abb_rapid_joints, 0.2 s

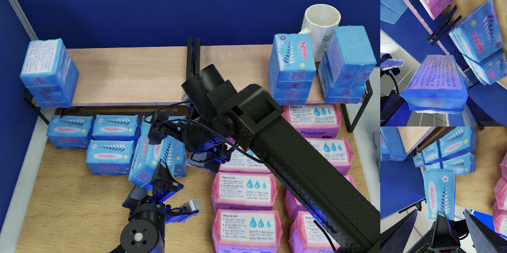R joints 42 122 132 -67 -22 58, 348 86 244, 11 61 -79, -13 -78 -62, 88. L joints -51 82 28 55 -55 129, 329 129 195, 99 7 -7, -10 62 -78, 72. Camera 5 -5 859, 54 8 -83, 5 -100 -6
T_ROB_R: MoveAbsJ [41.8,121.9,132.5,-67.1,-21.5,57.6], vmax, fine, tool0;
T_ROB_R: g_MoveTo 87.7;
T_ROB_L: MoveAbsJ [-50.9,82.4,27.7,55.1,-55.5,129.4], vmax, fine, tool0;
T_ROB_L: g_MoveTo 71.7;

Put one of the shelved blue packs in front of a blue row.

T_ROB_R: MoveAbsJ [42.9,124.4,131.8,-63.7,-20.9,58.1], vmax, fine, tool0;
T_ROB_R: g_MoveTo 88.6;
T_ROB_L: g_MoveTo 30.8;
